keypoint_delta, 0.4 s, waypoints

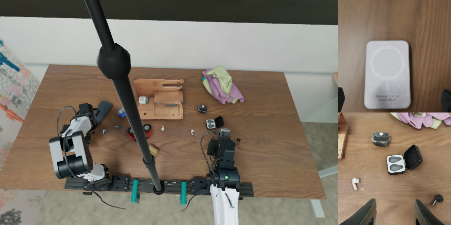R 237 844 341, 10 54 83, 99 0 -11, 35. L -441 929 369, -56 82 -4, -9 -2 100, 91. Camera 1001, 1 87 49, 100 -1 0

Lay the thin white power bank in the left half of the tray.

R498507498495505496486504502 L498506495498501494503497495
